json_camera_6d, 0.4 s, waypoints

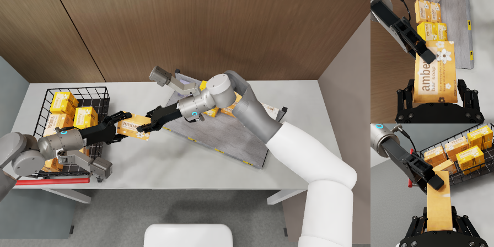R -129 1 689, -88 32 36, 7 -65 76, 34. L -178 6 690, 72 -26 64, -27 75 61, 72. Camera 879, -3 -45 -89
{"right": {"position": [-0.129, 0.001, 0.689], "rotation": [-0.476, -0.689, -0.546, 0.074, -0.650, 0.756], "gripper": 0.034}, "left": {"position": [-0.178, 0.006, 0.690], "rotation": [0.632, 0.616, -0.470, -0.274, 0.745, 0.608], "gripper": 0.072}}

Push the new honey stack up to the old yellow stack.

{"right": {"position": [-0.086, 0.004, 0.710], "rotation": [-0.500, -0.672, -0.546, 0.133, -0.683, 0.718], "gripper": 0.000}, "left": {"position": [-0.224, 0.021, 0.667], "rotation": [0.691, 0.518, -0.504, -0.175, 0.797, 0.579], "gripper": 0.072}}
